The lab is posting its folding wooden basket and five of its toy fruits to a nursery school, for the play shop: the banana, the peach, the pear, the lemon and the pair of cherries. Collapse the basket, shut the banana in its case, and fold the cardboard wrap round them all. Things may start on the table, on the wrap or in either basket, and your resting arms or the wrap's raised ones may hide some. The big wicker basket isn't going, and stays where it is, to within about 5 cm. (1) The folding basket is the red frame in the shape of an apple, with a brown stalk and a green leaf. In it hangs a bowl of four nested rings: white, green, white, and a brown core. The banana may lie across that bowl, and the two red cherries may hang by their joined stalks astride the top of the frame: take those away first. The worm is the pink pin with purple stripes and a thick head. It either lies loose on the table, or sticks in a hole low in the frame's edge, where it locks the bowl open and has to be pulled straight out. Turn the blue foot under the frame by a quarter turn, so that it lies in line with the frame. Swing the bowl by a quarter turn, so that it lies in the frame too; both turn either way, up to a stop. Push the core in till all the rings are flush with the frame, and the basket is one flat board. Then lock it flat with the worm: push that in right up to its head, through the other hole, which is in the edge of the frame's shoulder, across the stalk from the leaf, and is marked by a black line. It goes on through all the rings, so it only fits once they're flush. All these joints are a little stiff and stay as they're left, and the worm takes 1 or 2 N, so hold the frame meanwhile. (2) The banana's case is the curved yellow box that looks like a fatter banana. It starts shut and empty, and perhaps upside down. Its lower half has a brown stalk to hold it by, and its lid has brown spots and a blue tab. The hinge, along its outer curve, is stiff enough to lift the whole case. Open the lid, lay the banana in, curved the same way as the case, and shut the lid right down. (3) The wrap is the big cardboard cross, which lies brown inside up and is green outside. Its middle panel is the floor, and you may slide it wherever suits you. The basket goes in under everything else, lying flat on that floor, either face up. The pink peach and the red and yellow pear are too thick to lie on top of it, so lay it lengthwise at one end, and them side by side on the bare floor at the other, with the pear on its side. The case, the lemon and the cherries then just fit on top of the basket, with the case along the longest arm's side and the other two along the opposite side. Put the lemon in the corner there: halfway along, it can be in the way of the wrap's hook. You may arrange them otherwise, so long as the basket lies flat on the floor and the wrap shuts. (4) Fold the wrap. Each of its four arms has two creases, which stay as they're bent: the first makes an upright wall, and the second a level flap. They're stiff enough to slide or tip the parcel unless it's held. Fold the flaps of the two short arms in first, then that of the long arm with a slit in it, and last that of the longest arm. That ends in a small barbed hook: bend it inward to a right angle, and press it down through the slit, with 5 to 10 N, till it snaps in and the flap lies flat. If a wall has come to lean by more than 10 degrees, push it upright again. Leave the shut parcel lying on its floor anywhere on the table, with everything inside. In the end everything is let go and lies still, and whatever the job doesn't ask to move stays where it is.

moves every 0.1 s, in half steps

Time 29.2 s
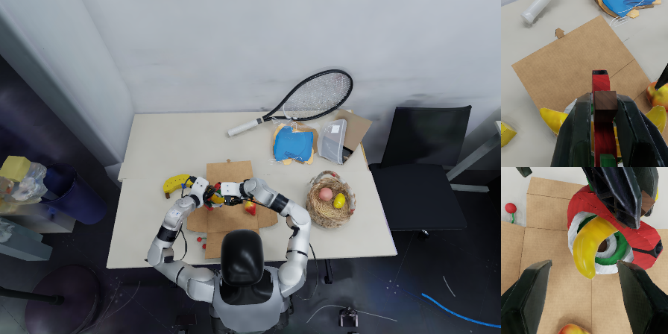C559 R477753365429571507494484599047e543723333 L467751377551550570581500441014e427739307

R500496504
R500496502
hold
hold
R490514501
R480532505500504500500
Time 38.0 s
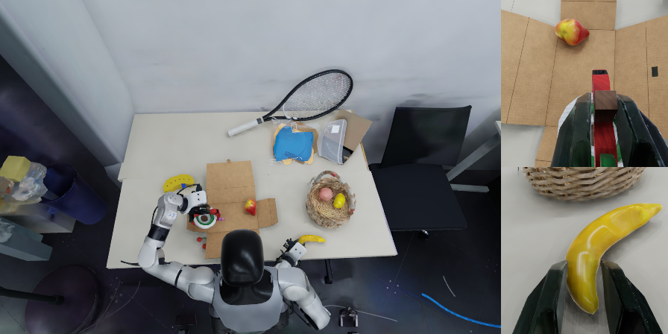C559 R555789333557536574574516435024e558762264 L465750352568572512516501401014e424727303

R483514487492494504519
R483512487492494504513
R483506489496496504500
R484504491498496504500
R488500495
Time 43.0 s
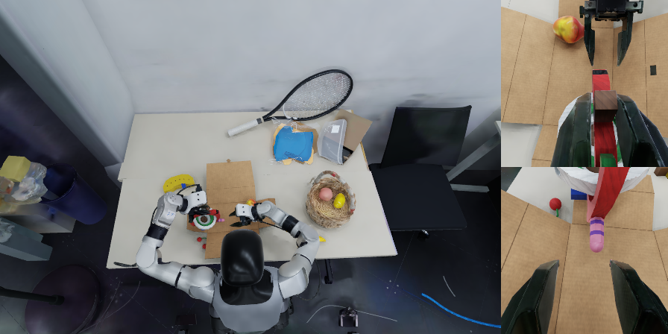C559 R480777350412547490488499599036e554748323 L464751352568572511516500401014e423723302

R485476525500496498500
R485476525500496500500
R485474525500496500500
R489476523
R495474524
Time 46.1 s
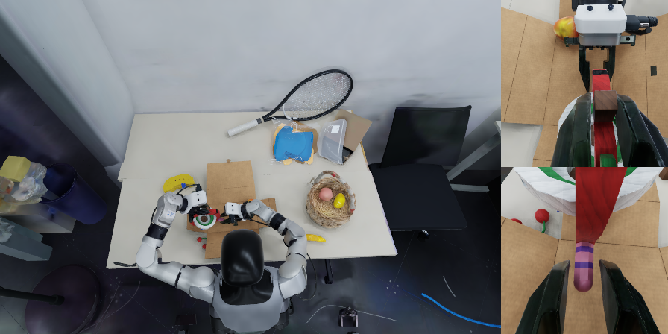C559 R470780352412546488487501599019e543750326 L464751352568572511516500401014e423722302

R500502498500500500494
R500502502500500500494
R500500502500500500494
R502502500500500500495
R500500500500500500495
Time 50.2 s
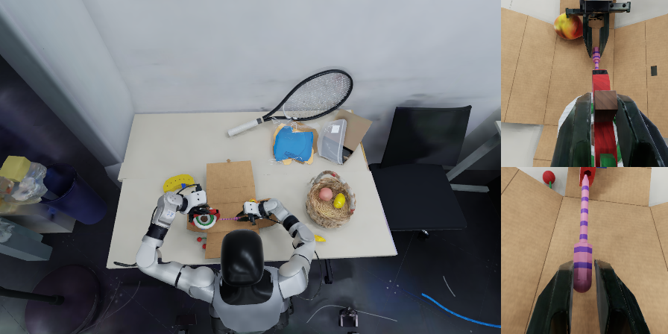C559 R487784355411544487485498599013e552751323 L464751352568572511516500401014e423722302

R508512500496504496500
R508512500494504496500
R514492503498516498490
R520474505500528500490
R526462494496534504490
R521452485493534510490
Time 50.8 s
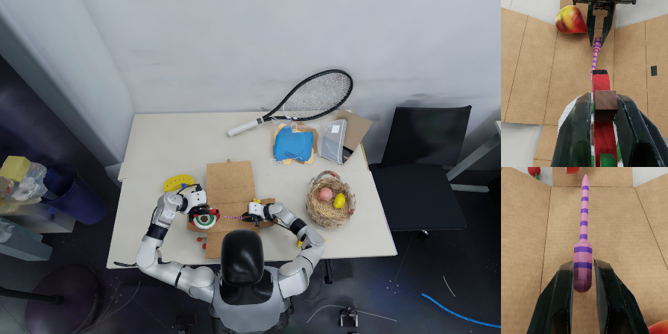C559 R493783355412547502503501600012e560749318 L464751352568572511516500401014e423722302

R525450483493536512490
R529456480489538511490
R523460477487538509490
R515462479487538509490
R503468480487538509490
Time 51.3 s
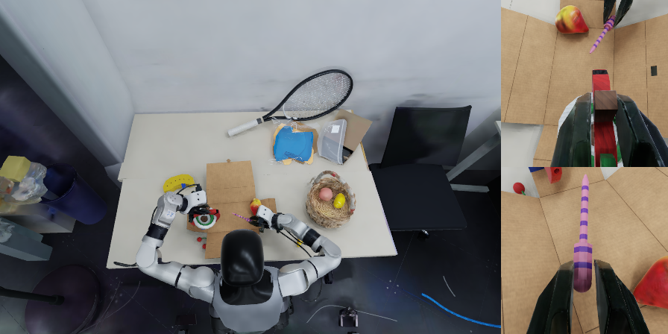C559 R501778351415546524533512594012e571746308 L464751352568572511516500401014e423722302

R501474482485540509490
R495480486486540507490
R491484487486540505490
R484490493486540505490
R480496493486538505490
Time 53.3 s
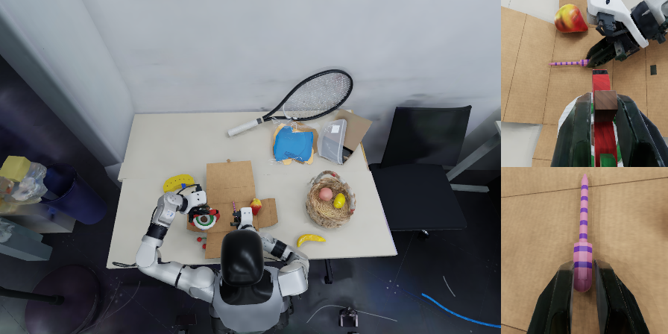C559 R486792360462562569591536518013e546767308 L464751352568572511516500401014e424721302

R498508492498498498508
R496508492498498498505
R498510492
R500510492
R500508492
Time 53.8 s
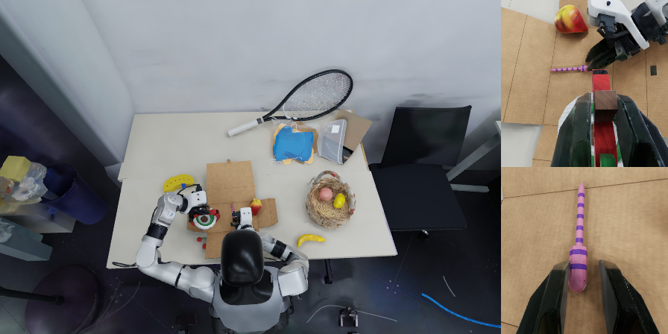C559 R485791360461561569591537519020e546766308 L464751352568572511516500401014e424721302

R500508492
R500508494
R505484486
R511462479
R512440473506486504500
R511422481515476511500
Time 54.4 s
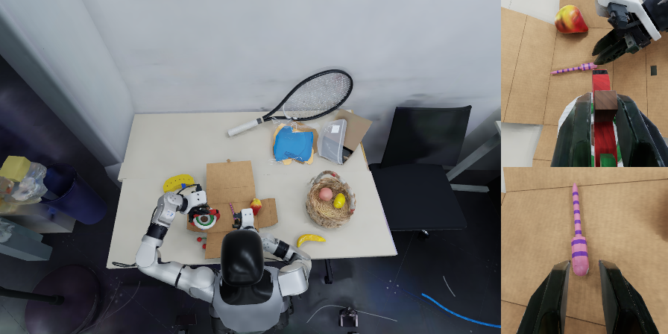C559 R488787356461562568592533522020e549765308 L464751352568572511516500401014e424721302

R511430485521466511500
R507436486523462513500e555476491
R511442491525460513500e555470489
R510440493525460513500
R514438499527460510505
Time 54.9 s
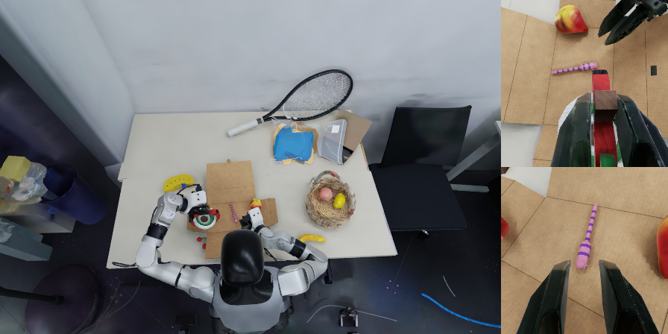C559 R493778353439550562579532552020e563758306 L464751352568572511516500401014e424721302

R514438499527460510505
R516440501527462510511 L514492527507504486490
R516440503527464510509 L527484552512506473490
R508452504521476509505 L523486547509504475490
R511452511522476507511 L524482543512504473490
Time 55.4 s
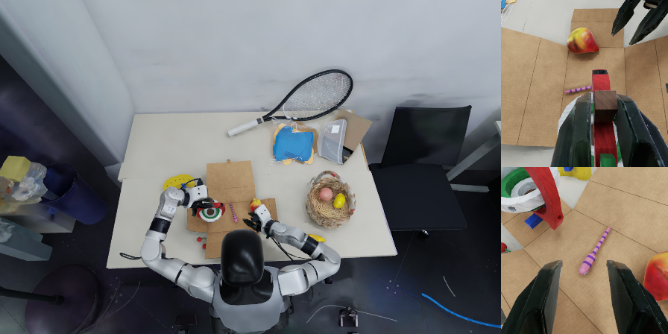C559 R497769352423539550562526574034e571750305 L468750359577563513514503401014e426725307

R517450513524472505510 L532480544514508467490
R525444515530466502516 L546478537516512461490
R523438517532464504512 L544474529518510459490
R521438517534464502518 L544474505520512459490
R523438519534464502513 L547476487521514457490
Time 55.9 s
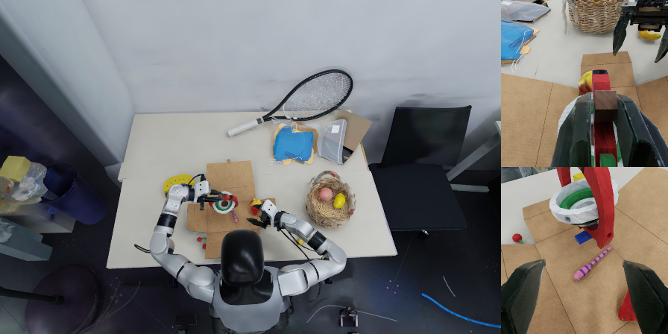C559 R502761354412532535540512591060e574743305 L477748364592538512509509401014e429732312

R519444519530468500519 L540478464518514463490
R515454517526474500514 L539476454518516469490
R511462515520480499507 L529476452515514475490
R509466513518484499500 L524478459513512479490
R505464512520480497506 L517482475509508486490
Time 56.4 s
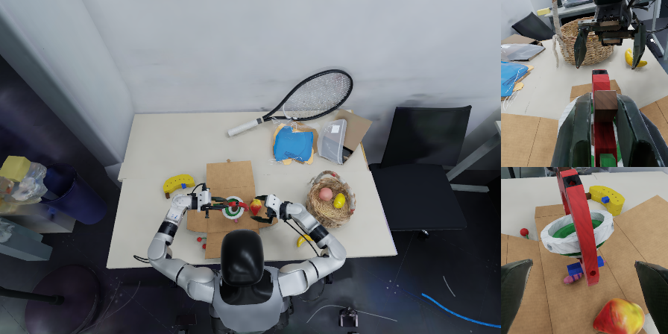C559 R504756357407530522523499597076e573741309 L483746356598519506503517401014e427736308

R503464510520476497506 L511484489504506492490
R501466510518478497500 L504488496
R504474508514484499500 L504492496
R500476506514484497500 L504492496
R494474506516482497500 L504492496
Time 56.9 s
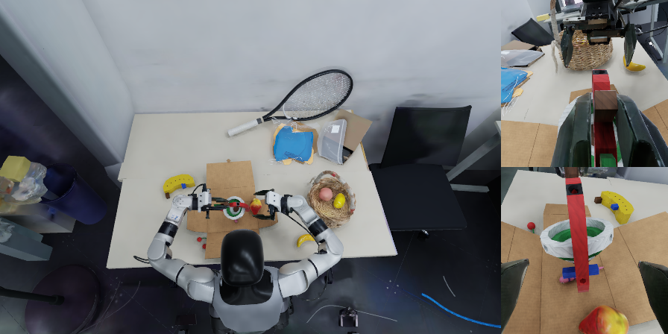C559 R504752358406532511508490599081e571739313 L483745356598517506502518402014e427737308

R492470508518478495500 L504494496
R494474506516482495500 L502496498
R498480506510490499500
R500484502506496500500
R500482502506498502500
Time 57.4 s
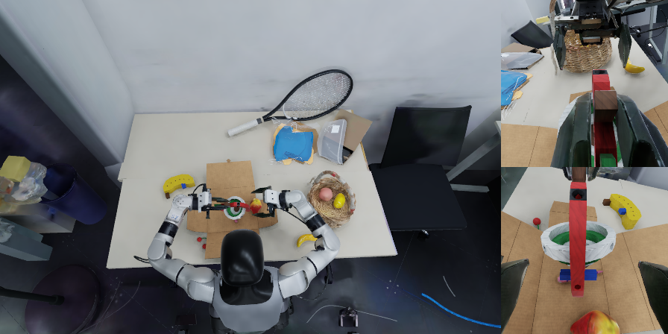C559 R503751358406535504499485599081e569739316 L484744355599516505502518402014e427737308

R500480502508498502500
R500480502508498502500
R500484502506498502500
R500488502
R500492502
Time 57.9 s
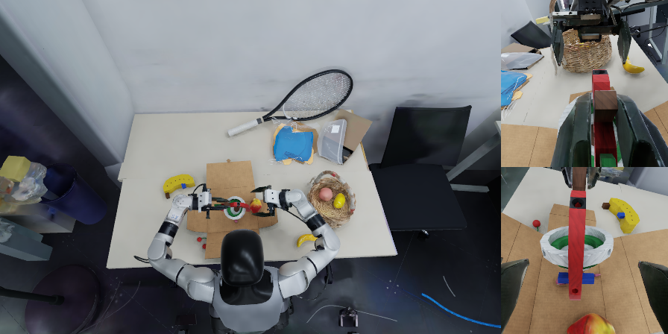C559 R503749358406534504498482598081e569738316 L484744355599516505502518402014e427737308

R502496502
hold
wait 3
R472512502
R444522505500502502500
R450524505
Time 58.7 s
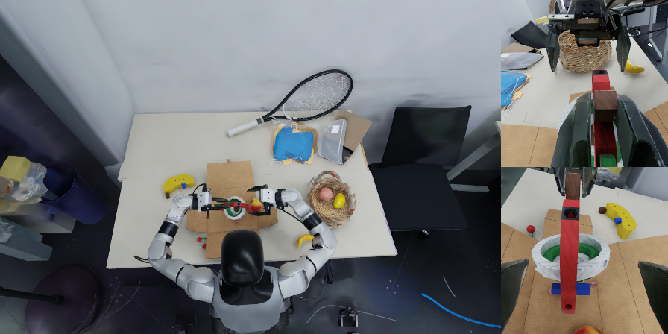C559 R498750359405532505499481598081e566740318 L484744355599516505502518402014e427737308

R448532501
R438534502498502500500
R448528501
R472536506
R481544509
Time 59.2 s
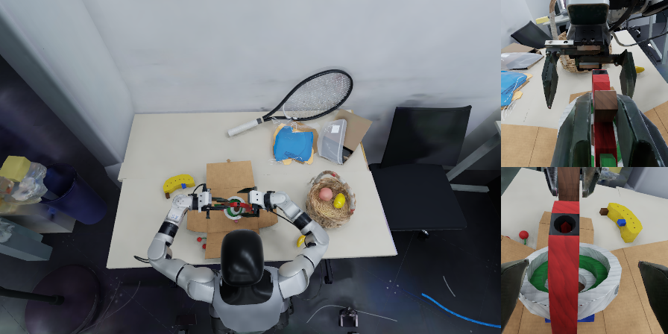C559 R489755360405531506500482598081e561744321 L484744355599516505502518402014e427737308

R489550511
R505556516
R513556525
R512548533 L502498496
R520540527
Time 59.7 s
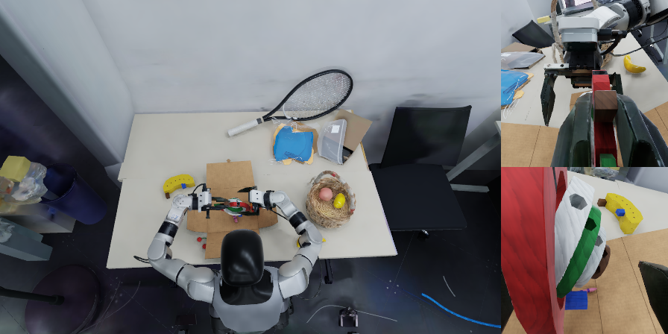C559 R490763365405530506501483598081e557747322 L484744356599516505502518402014e427737308

R531534522
R540538506498500496488
R542542494498500498488
R525542485500498498488 L498504502
R505538484500498500493 L498502504
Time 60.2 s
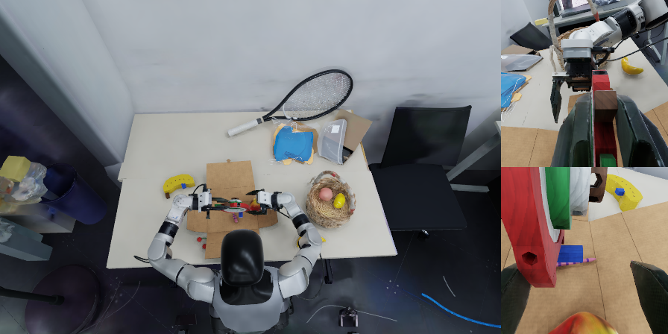C559 R497771367406532507501483598067e556749321 L484744355599516504501518402014e427737308

R479530487 L498502504
R469524490 L498502502
R468522492
R478514493
R480510495
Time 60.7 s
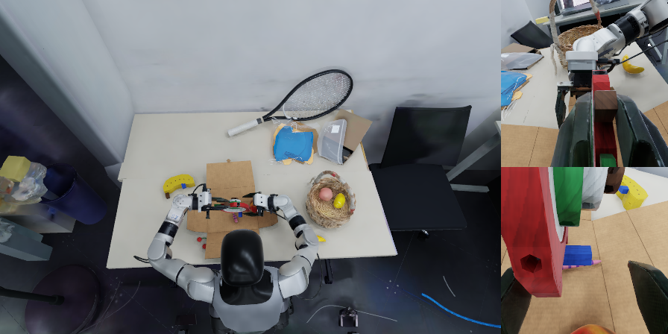C559 R494775366405531507502483599065e554751321 L484744355599516505502518402014e427737308

R478510495
R474510495
R472510494
R474510495
R476508495
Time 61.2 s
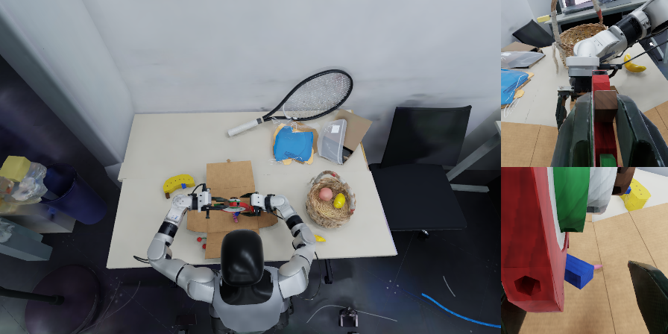C559 R491776367405532507502483599065e552752322 L484744356598517506503518402014e427736308

R482506495
R486506493
R488504493
R488504493
R488504491
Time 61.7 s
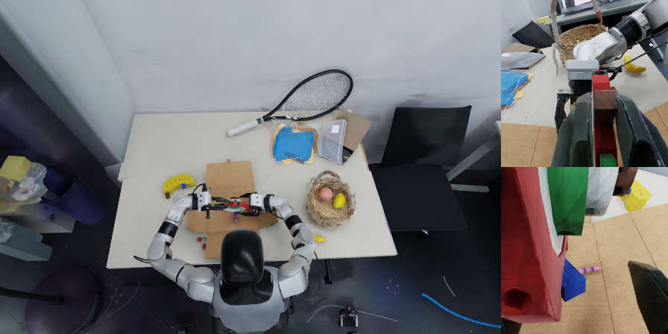C559 R490776367405532507501483599065e551752322 L484744355599516505502518402014e427736308

R490504491
R492502494
R494500496
R496500498
hold
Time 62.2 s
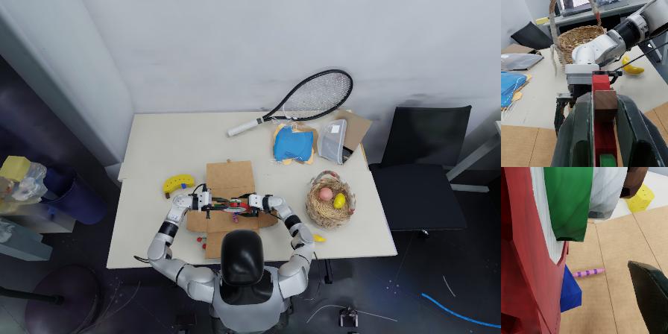C559 R489776366405532506501483599065e551752322 L484744355599516505502518402014e427737308

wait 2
R500500494
R501500490500498498500
R503500486
R507506484
R509506484498502498481
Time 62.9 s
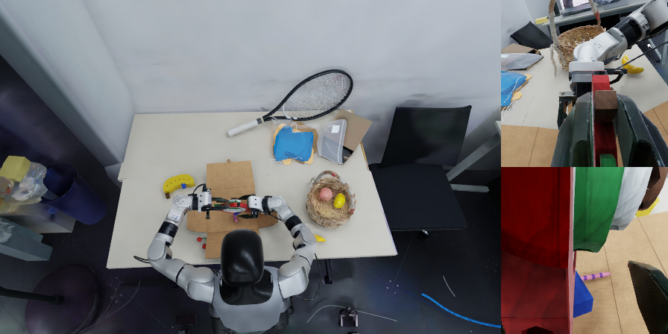C559 R488776364406533505499482598061e552752322 L484744355599516504502518402014e427737308

R513504489498502498481
R513504489498502498469
R513504491498502500478
R513504489498502500471
R513502489498502502481
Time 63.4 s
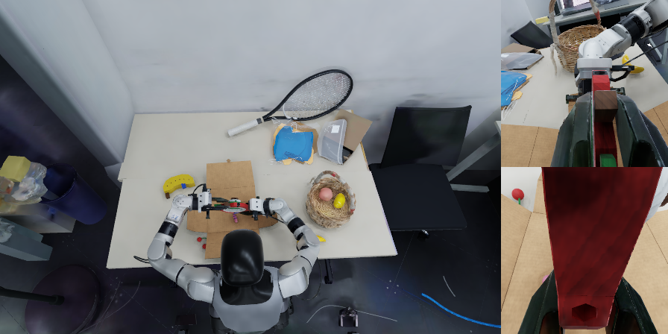C559 R490776361406534505499482598016e555752320 L484744355599516505502518402014e427737308

R510502493498502502490
R508502496498502502495
R508502498498500500495
R508502498498502500495
R508500504498500502514
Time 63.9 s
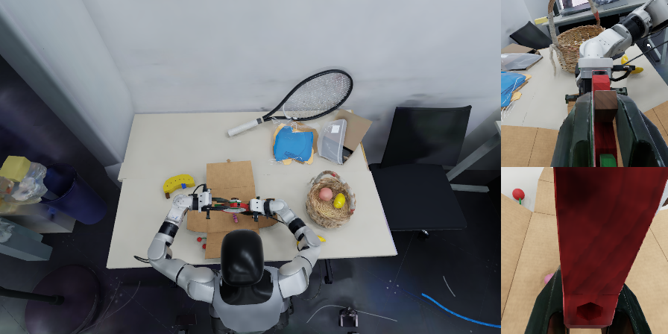C559 R490776361406534505499482598016e556752320 L484744355599516504501518402014e427737308

R507498510498500506511
R505498518498502506525
R503492522500502508519
R503486522502502508529
R505486522502502508520
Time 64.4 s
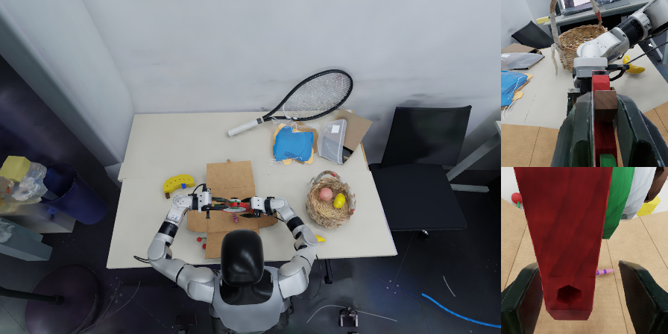C559 R490776363405530503498483599055e553752321 L484744355599516505502518402014e427737308

R501466514501500520512
R496446504500496532500
R492432498500494540500
R494430496500494542500
R496448492498498532487
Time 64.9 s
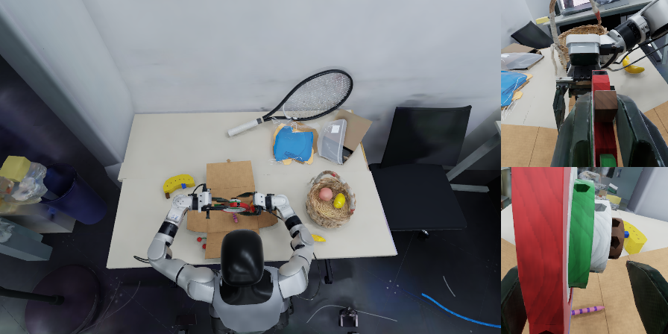C559 R489764363400507499498483598059e550753321 L484744355599516505502518402014e427737308

R501468488499500522487
R501486482499500512475
R503492484500500506481
R503496488500500502489
R503500488500502502481
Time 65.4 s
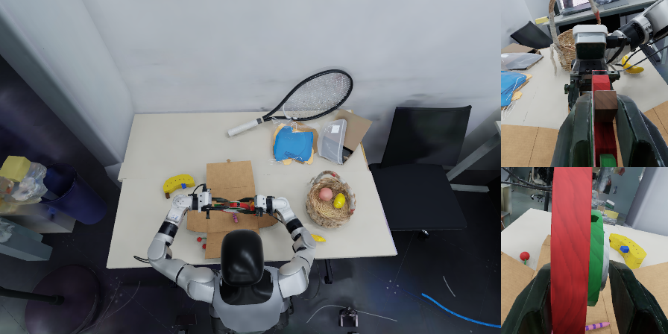C559 R488761360400500499499483598029e552755319 L484744355599516505502518402014e427737308

R503504486500502500482
R503504488500500500490
R502504494500500500484
R502504496498500500485
R502504498498500500487
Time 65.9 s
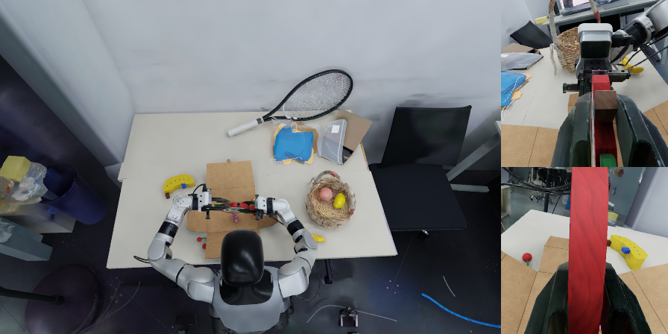C559 R489761358400499499499482598014e554755318 L484744355599516504501518402014e427737308

R502504498498500500487
R502504498498500498487
R502504500
R500504498
R500504500
R500504500
R500504500
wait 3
L500500502502498500531
